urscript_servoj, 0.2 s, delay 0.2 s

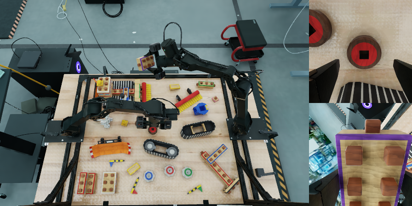R joints -34 114 100 -15 -7 116, 308 49 240, 36 78 -51, -65 -19 -74, 63. L joints 2 133 112 -72 1 -87, 10 17 58, -1 4 -100, -2 -100 -4, 66. Camera -304 19 1016, 43 -1 -90, -1 -100 0
servoj([-0.5930, 1.9867, 1.7413, -0.2699, -0.1262, 2.0226]) # right
rq_move(53) # right
servoj([0.0331, 2.3262, 1.9633, -1.2513, 0.0259, -1.5126]) # left
rq_move(45) # left

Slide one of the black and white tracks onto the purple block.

rq_move(185) # right
servoj([-0.0379, 2.2529, 1.9547, -1.2254, 0.0165, -1.0544]) # left
rq_move(0) # left
